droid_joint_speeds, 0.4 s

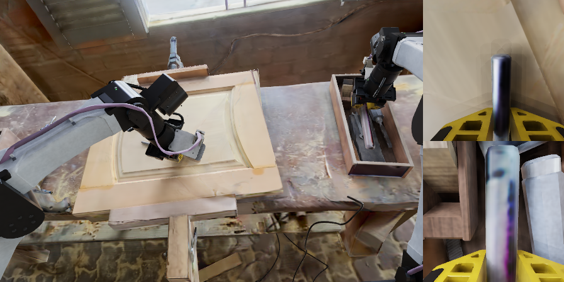R joints -11 137 118 -59 1 6, 502 -532 52, 20 -5 -98, -29 -96 -1, 22. L joints -49 143 142 -72 1 65, 352 15 114, 17 -23 -96, -88 39 -25, 12. Camera -47 -112 666, 61 6 -79, -4 -99 -11

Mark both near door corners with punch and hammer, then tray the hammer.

[0.00, 0.01, 0.00, 0.00, 0.00, 0.00, 1.00, 0.00, 0.00, 0.00, 0.00, 0.00, 0.00, 1.00]
